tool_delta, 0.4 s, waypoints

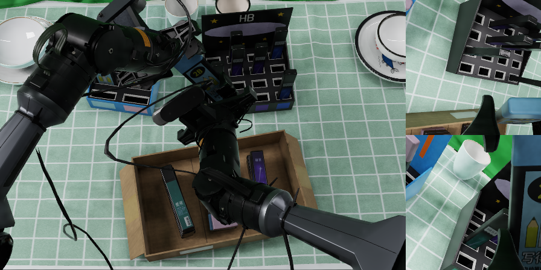R 10 663 369, -3 39 92, 77 -58 27, 45. L -41 609 394, 44 80 41, 78 -57 27, 62. Camera 851, -1 92 39, 100 1 0

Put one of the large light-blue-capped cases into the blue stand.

R500500500500500500455 L502500503499500499499
